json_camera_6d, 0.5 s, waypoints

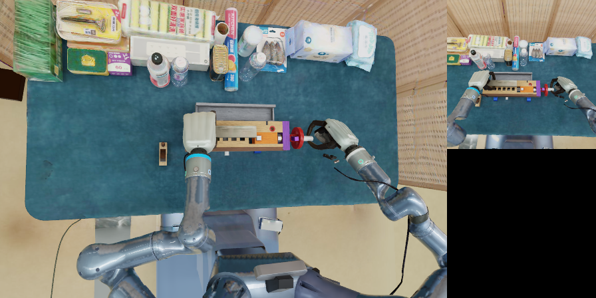R 275 -34 851, -87 14 47, -5 -98 21, 15, tips -15 99 110, -35 113 138, -40 78 98, -55 78 85, -68 79 71. L -26 -48 737, 32 1 95, -4 -100 2, 32, tips -6 97 119, 12 122 147, 17 79 86, 33 80 75, 51 81 71. Camera 948, 20 -4 -98
{"right": {"position": [0.275, -0.034, 0.851], "rotation": [-0.487, -0.160, -0.859, -0.046, -0.977, 0.209], "gripper": 0.015, "thumb": [-0.015, 0.099, 0.110], "index": [-0.035, 0.113, 0.138], "middle": [-0.040, 0.078, 0.098], "ring": [-0.055, 0.078, 0.085], "little": [-0.068, 0.079, 0.071]}, "left": {"position": [-0.026, -0.048, 0.737], "rotation": [-0.946, 0.043, 0.320, -0.038, -0.999, 0.022], "gripper": 0.032, "thumb": [-0.006, 0.097, 0.119], "index": [0.012, 0.122, 0.147], "middle": [0.017, 0.079, 0.086], "ring": [0.033, 0.080, 0.075], "little": [0.051, 0.081, 0.071]}}

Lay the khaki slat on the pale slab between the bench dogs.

{"right": {"position": [0.275, -0.034, 0.851], "rotation": [-0.485, -0.162, -0.859, -0.045, -0.977, 0.210], "gripper": 0.000, "thumb": [-0.015, 0.099, 0.110], "index": [-0.035, 0.112, 0.138], "middle": [-0.040, 0.078, 0.098], "ring": [-0.055, 0.078, 0.085], "little": [-0.068, 0.079, 0.071]}, "left": {"position": [-0.013, -0.036, 0.771], "rotation": [-0.947, 0.029, 0.318, -0.022, -0.999, 0.027], "gripper": 0.000, "thumb": [-0.006, 0.097, 0.119], "index": [0.012, 0.121, 0.147], "middle": [0.017, 0.079, 0.086], "ring": [0.033, 0.080, 0.075], "little": [0.051, 0.081, 0.070]}}
